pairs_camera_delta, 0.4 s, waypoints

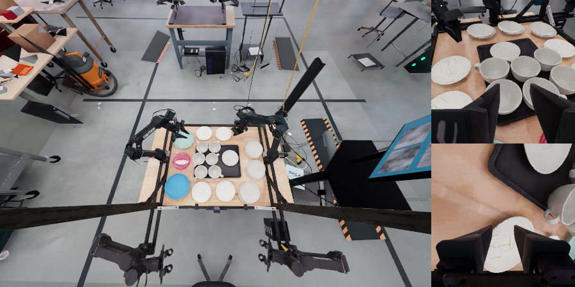R 181 -78 1099, -43 61 66, -72 21 -66, 30. L -217 -60 920, 84 44 31, -30 86 -41, 32. Camera 1055, 0 -41 -91

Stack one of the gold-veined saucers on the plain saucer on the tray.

R: position x=-22 y=-42 z=+53 rotation rx=-1.7 ry=+7.7 rz=+25.5 grip=+1 | L: position x=+0 y=+0 z=+0 grip=+1
